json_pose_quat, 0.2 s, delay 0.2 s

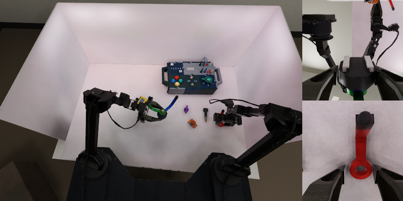R 258 -379 13, -4 0 -100, -14 -99 0, 41. L 264 -2 142, -28 -96 -1, 96 -28 -1, 51. Camera -13 37 922, 42 2 -91, 4 -100 -1
{"right": {"position": [0.258, -0.379, 0.013], "rotation": [0.000, 0.997, -0.072, -0.020], "gripper": 0.041}, "left": {"position": [0.264, -0.002, 0.142], "rotation": [0.420, 0.566, 0.427, -0.566], "gripper": 0.051}}

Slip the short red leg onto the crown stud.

{"right": {"position": [0.259, -0.380, 0.019], "rotation": [0.000, 0.997, -0.072, -0.021], "gripper": 0.022}, "left": {"position": [0.264, -0.002, 0.141], "rotation": [0.420, 0.566, 0.428, -0.566], "gripper": 0.040}}
